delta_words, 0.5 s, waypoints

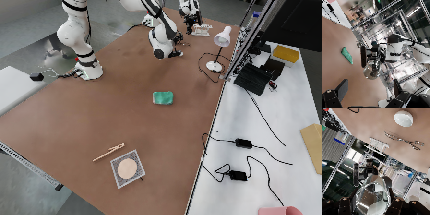R 167 517 1068, 41 12 90, -82 48 31, 55. L 244 506 1207, -42 0 -91, -46 -86 21, 82. Camera 760, 6 81 58, 100 -7 0

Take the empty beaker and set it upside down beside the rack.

R right 34 up 7 away 35 tipaway 6 tipright 3 close 40 L right 0 tipaway 0 close 1
